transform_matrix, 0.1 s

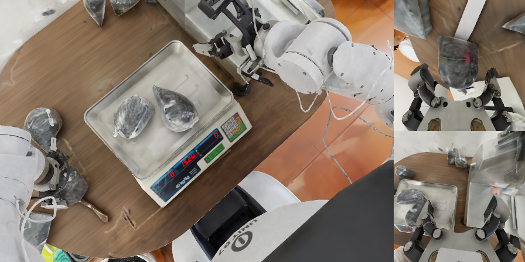R 457 -243 297, 82 12 -56, 17 -99 3, 120. L 461 261 74, -16 10 -98, 78 -60 -19, 120. Camera 225 -1 875, 14 -12 -98, -65 -76 0
right matrix: 0.546 0.166 0.821 0.457 0.119 -0.986 0.119 -0.243 0.829 0.033 -0.558 0.297; gripper: 0.120
left matrix: 0.607 0.779 -0.159 0.461 0.794 -0.599 0.099 0.261 -0.018 -0.187 -0.982 0.074; gripper: 0.120

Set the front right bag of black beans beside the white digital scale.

left matrix: 0.607 0.779 -0.158 0.459 0.795 -0.599 0.100 0.262 -0.017 -0.187 -0.982 0.066
